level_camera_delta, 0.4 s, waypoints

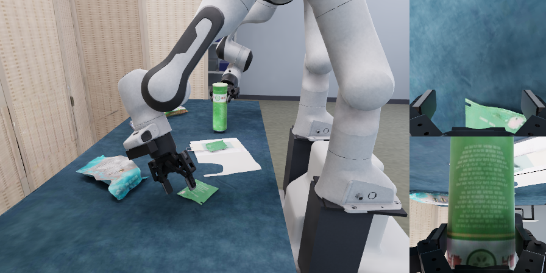R 71 317 1229, -34 38 -86, 93 0 -36, 62. L -66 416 646, 39 89 -23, -74 46 49, 85. Camera 469, 0 38 93, 100 0 0

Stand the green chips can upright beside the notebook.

R492516500498501501480 L500500500500500500501
